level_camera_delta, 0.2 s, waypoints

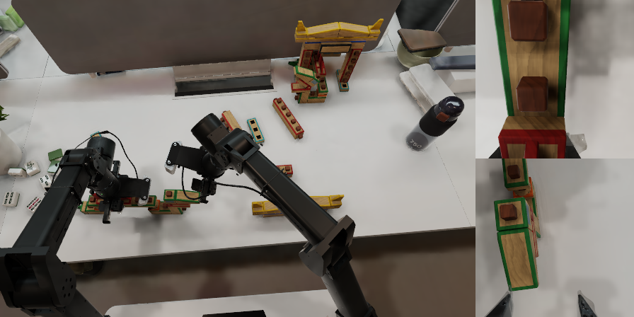R -116 725 319, -49 87 7, 14 0 99, 44. L -344 818 290, -1 100 0, 0 0 -100, 31. Camera 903, -2 89 46, 100 2 0

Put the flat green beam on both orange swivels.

R500500500500500500501 L502503501500500499488
